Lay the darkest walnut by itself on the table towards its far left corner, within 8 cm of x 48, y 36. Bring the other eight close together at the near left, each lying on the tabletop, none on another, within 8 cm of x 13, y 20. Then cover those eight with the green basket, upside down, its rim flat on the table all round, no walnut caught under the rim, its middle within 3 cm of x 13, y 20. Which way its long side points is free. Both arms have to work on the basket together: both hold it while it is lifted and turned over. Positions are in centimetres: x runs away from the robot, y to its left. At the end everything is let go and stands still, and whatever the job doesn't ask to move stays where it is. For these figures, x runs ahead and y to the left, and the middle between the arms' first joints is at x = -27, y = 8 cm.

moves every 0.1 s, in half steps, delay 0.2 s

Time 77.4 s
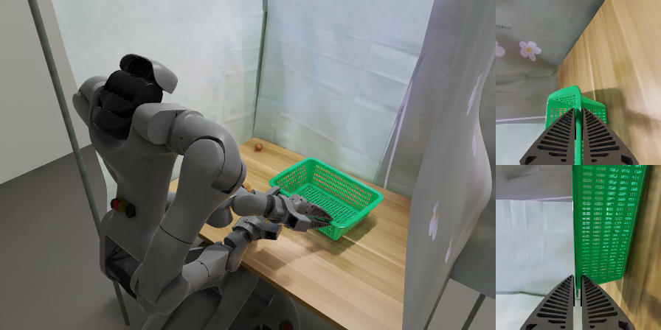C534 R528712526547497588500600504009e446665392 L566709482584547527463586466011e426678491

L498502501500500500495
L498502501500500500495
L498502501500500500505
R500502500500500500505
R498502504495498497500 L498488507495498497500
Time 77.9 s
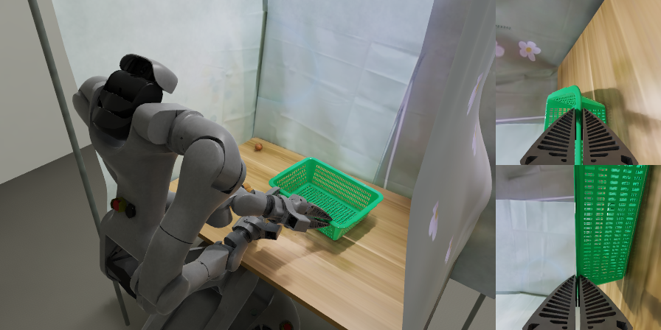C534 R528711526547497588500600504003e446665392 L565710482584547527462586466010e425678491

R496500508489498493500 L499476514492496494500
R496496514485498489500 L497462518488494489500
R495494515482498489500 L495450522486494486500
R494494518478498487500 L492442528483494483500
R494494518476498484500 L491438529482494481500
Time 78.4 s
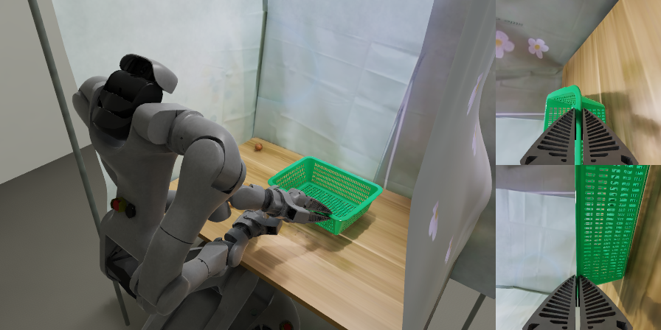C534 R527711528546501589506600495003e446665391 L565704486586544526468586459010e423679492

R494496518477498483500 L487438532480492480500
R496496517477500483500 L486440533480492480500
R496498517476500481500 L484442534480492480500
R499498508488500489500e512506490 L489466518490494488500e475504489
R499498508488500489500 L489466518490494488500
